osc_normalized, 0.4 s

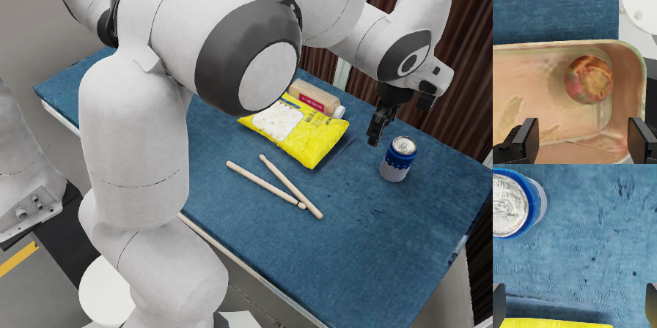R 545 -346 196, 0 -1 -100, -99 -11 0, 85. L 283 146 114, -30 1 -95, -95 3 30, 55. Camera -134 -541 889, 47 40 -78, 65 -76 0

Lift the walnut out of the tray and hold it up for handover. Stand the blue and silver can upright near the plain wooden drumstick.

[0.185, -0.081, -0.089, 0.003, 0.005, 0.023, -1.00, 0.005, 0.001, 0.004, 0.000, 0.000, 0.000, -0.29]
